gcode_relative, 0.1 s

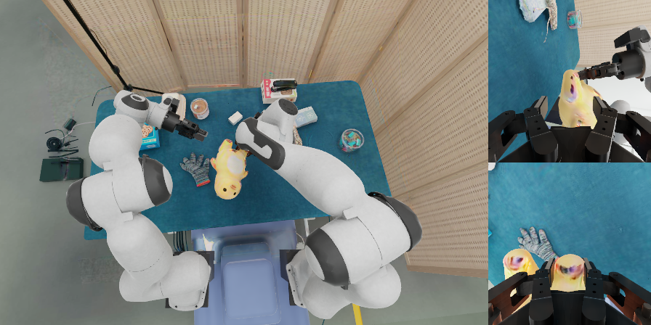R 456 14 197, -8 42 -90, -43 -83 -35, 35. L 506 177 240, -30 -88 -36, -13 -34 93, 60. Camera 75 20 1170, 32 -1 -95, -2 -100 0

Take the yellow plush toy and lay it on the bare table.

T1 G91 G1 X0.6 Y0.5 Z0.1 A-0.1 B0.1 C0.4 S0.4
T2 G91 G1 X0.7 Y0.1 Z-0.5 A-0.2 B0.1 C0.2 S59.8
